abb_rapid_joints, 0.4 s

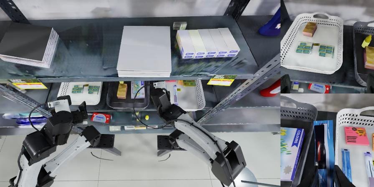R joints 40 48 26 -14 30 14, 263 -123 537, 86 6 -50, 12 -99 8, 19. L joints -41 10 53 -80 -42 -29, 119 277 640, 89 11 -45, 15 -99 4, 89. Camera -125 -44 1241, 46 3 -89, 3 -100 -2
T_ROB_R: MoveAbsJ [39.8,48.2,26.3,-14.0,30.4,14.4], vmax, fine, tool0;
T_ROB_R: g_MoveTo 19.1;
T_ROB_L: MoveAbsJ [-41.0,10.0,52.7,-79.7,-41.9,-29.1], vmax, fine, tool0;
T_ROB_L: g_MoveTo 88.8;

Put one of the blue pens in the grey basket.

T_ROB_R: MoveAbsJ [51.2,61.4,34.9,-13.9,42.3,27.2], vmax, fine, tool0;
T_ROB_R: g_MoveTo 16.7;
